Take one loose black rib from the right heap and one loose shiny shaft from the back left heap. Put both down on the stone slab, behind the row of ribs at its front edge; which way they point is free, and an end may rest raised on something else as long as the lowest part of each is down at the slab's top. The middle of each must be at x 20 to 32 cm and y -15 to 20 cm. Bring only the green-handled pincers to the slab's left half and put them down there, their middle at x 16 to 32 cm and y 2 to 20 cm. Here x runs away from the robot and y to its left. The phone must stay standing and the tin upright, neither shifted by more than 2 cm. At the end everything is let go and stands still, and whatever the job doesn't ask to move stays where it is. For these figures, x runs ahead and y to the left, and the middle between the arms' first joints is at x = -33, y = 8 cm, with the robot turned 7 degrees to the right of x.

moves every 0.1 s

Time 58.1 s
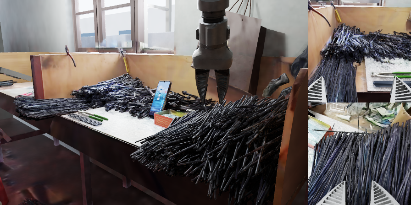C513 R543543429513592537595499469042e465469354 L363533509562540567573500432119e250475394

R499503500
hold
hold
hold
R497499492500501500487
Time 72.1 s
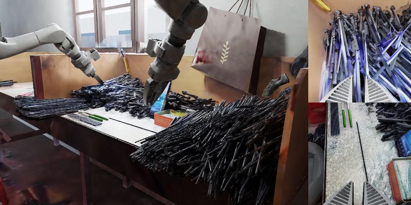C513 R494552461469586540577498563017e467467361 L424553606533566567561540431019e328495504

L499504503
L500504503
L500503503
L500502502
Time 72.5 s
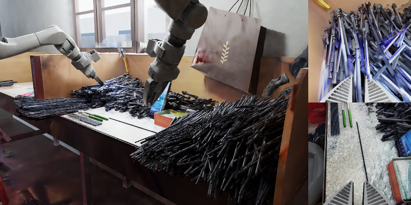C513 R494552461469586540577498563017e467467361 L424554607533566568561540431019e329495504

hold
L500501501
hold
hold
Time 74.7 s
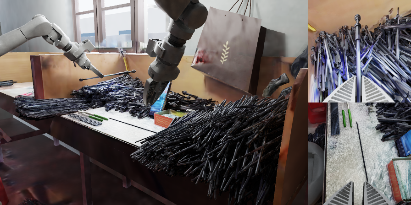C513 R494552461469586540577498563017e467467361 L429541588554564555546533417008e313497504

L507502446497527495493
L506506450497528499493
L506511452497528502493
L505512456496528503493
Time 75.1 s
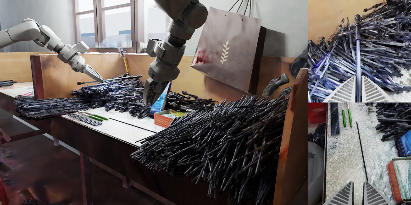C513 R494552461469586540577498563017e467467361 L433545565571566526510527404008e299491506

L505512457496528502493
L506509459497528501493
L508509457496528501493
L510511459497527503493
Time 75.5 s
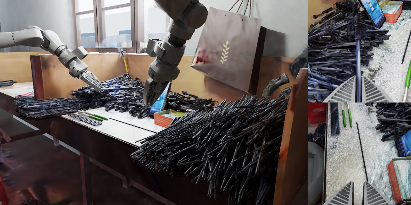C513 R494552461469586540577498563017e467467361 L435553545571569491470520407008e302485510

L513514462498526504493
L518519461499523505493
L521524462500520507493
L519525472501514506493e548487502
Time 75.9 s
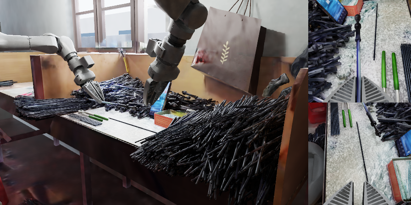C513 R494552461469586540577498563017e467467361 L439566529557576470441512420008e319482513

L516522484501509503493e538488500
L511514497501503500493
L508512499
L504508499
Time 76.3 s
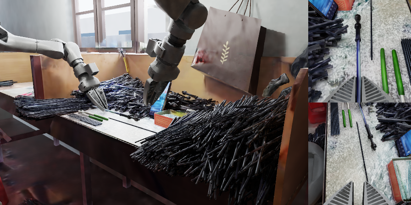C513 R494552461469586540577498563017e467467361 L443573526554577468437512423008e328480513

L502502499
L501498500
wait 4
L501501500501500501493
L501503500
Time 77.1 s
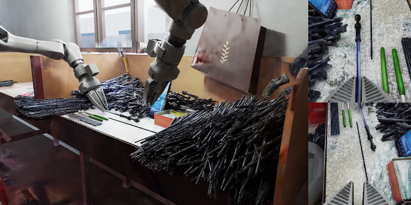C513 R494552461469586540577498563017e467467361 L443574526554578468437512423008e329480512

L501503500
L500503500
L500503500
L500503500e503493503
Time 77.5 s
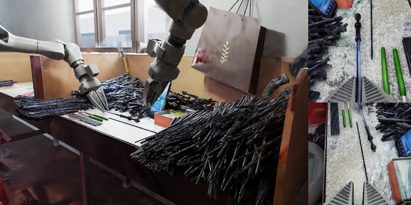C513 R494552461469586540577498563017e467467361 L443575525554578468437512423008e329480512

L500503500e503492503
L500500500
L500500500
L499501498
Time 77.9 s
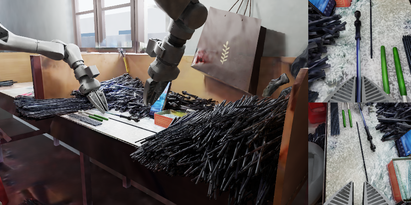C513 R494552461469586540577498563017e467467361 L443576526554578469437513424008e329479513

hold
hold
hold
L500501498499500501514
L499501499500500501511
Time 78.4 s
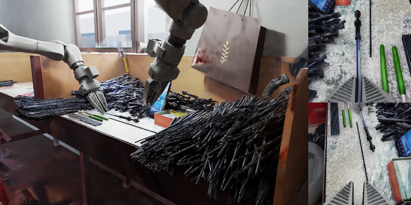C513 R494552461469586540577498563017e467467361 L443577525553579468437512423013e330479513

L501499500500500500509
hold
hold
L501499499
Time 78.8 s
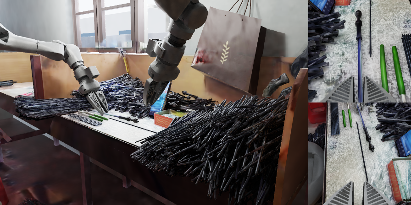C513 R494552461469586540577498563017e467467361 L443577525553579468437512423017e329478513

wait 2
L498491501
L496482502
L486466503501499500500
L476453503503499500500
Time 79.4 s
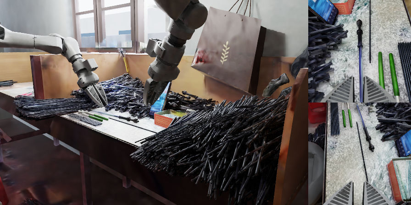C513 R494552461469586540577498563017e467467361 L441565526554578469437514423017e322476515

L462454502505497501500
L454460500507495502500e440474507
L462476500506496503500e456476504
L472486504504497502500
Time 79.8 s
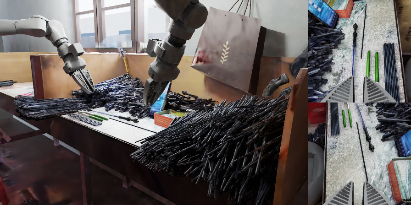C513 R494552461469586540577498563017e467467361 L428550525555581478441518422017e303468517

L488493503
L494500501
L498503499
L498502499
L498502499
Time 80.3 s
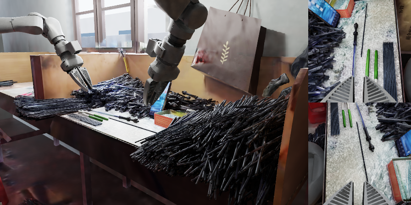C513 R494552461469586540577498563017e467467361 L426549525555581479441519421017e300467517

L499502500
hold
hold
hold
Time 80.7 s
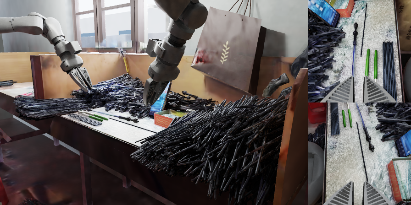C513 R494552461469586540577498563017e467467361 L425549525555581479441519421017e300467517

hold
hold
hold
hold
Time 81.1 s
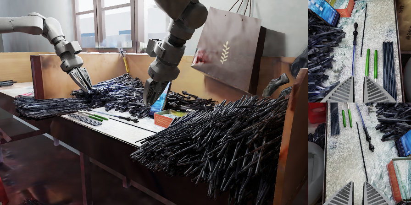C513 R494552461469586540577498563017e467467361 L425549525555581479441519421017e300467517

hold
hold
hold
hold
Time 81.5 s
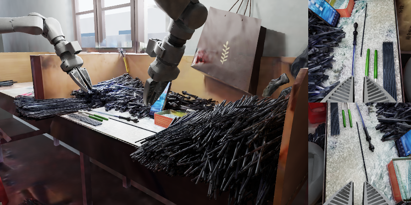C513 R494552461469586540577498563017e467467361 L425549525555581479441519421017e300467517

done
